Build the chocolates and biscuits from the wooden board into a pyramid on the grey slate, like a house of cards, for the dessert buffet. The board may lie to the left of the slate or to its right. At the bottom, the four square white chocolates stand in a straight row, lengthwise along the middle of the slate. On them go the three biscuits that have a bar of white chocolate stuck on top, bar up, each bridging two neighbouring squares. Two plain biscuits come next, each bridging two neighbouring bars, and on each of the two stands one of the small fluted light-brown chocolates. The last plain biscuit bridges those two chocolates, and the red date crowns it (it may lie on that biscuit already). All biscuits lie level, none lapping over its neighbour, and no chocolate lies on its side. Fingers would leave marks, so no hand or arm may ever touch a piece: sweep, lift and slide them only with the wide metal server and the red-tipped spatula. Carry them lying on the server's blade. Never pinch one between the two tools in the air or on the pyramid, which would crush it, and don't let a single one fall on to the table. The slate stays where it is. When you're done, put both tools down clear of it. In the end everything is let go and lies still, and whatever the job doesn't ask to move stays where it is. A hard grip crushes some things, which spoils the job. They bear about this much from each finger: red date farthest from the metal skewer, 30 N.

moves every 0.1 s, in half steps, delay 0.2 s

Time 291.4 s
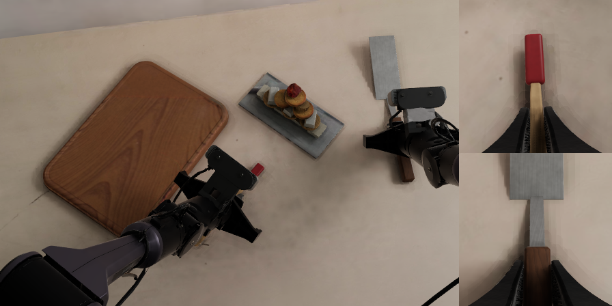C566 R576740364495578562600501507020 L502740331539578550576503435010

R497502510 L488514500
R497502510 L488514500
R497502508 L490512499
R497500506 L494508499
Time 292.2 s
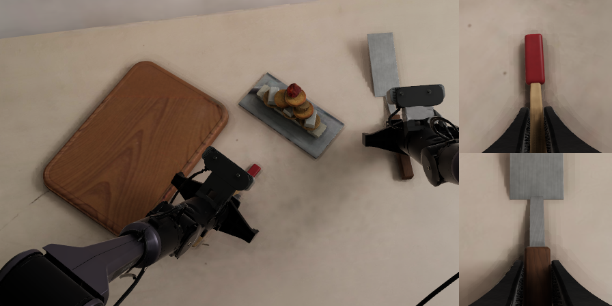C566 R576740366495578563600501508020 L501742332538578550577503436010

R500500500500500500523 L500502498500500500530
R500498500502500500505 L500502498500502500510
L500502498
hold
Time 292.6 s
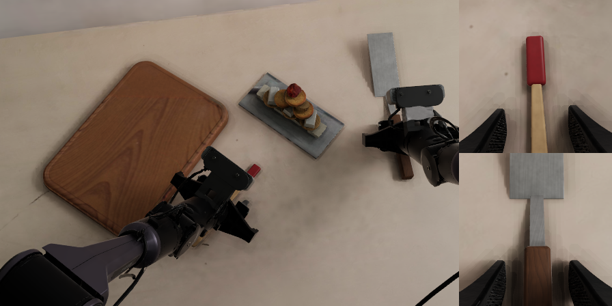C566 R576741366495578563600500508049 L501742332539577551577503436049

hold
hold
R500498498 L498500498
R501478494504500501500 L497478496502500498500
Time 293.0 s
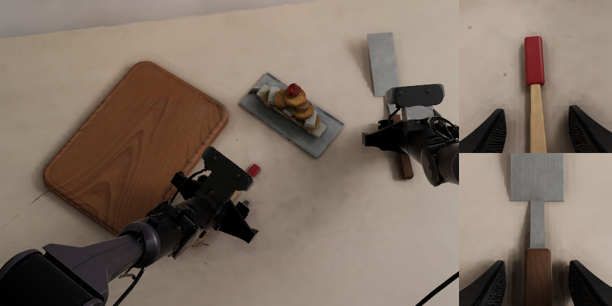C566 R576740366495577563600500508049 L501741332539577550576503436049

R501456492508500501500 L495458495506500497500
R501424480514502500500 L488424484511500493500
R504402470520502501500 L485394480515500490500
R505412462518500498500 L483398480514498488500
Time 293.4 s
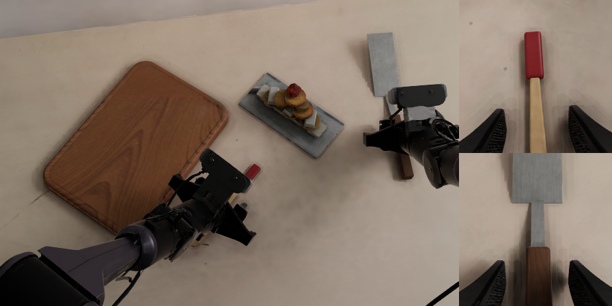C566 R576735365495575566600501508049 L499738330539576551576504435049

R505430462514502500500 L481414479511498489500
R505460476508500499500 L488446486507498493500
R504480488 L495468495504500497500
R503492496 L500480502
